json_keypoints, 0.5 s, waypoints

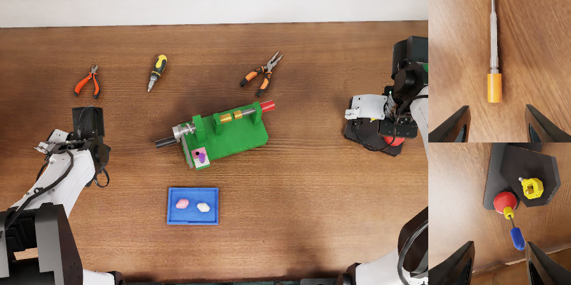R 349 -363 171, 13 -33 -94, 96 -21 20, 44. L 309 353 54, 21 44 -87, 91 -42 0, 44. Camera 39 34 883, 36 0 -93, -2 -100 -1
{"right": {"points": [334.0, -323.5, 283.4, 318.6, -356.2, 164.6, 379.8, -369.5, 177.6]}, "left": {"points": [284.3, 300.1, 159.4, 338.4, 339.2, 54.6, 280.2, 366.2, 54.3]}}

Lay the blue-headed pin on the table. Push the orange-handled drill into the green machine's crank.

{"right": {"points": [367.2, -323.3, 272.8, 338.3, -385.7, 169.4, 402.2, -387.8, 172.7]}, "left": {"points": [284.4, 300.1, 159.2, 338.0, 339.3, 54.3, 280.5, 366.0, 54.0]}}
